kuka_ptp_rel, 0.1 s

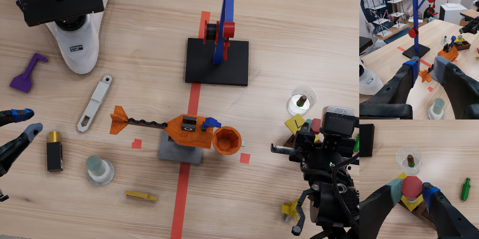R joints 2 46 -35 89 53 -26 -9, 335 -227 118, 79 -3 -61, -4 -100 0, 24. L joints -14 -89 71 92 -45 -22 -61, 239 217 270, 64 -76 -10, -76 -64 0, 17. Camera 56 -18 910, 31 4 -95, 12 -99 0

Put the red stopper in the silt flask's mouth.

R: PTP_REL {A1 -0.37, A2 -0.23, A3 0.19, A4 -0.39, A5 -0.04, A6 0.44, A7 0.52}
R: GRIP(0.0)
L: GRIP(18.2)
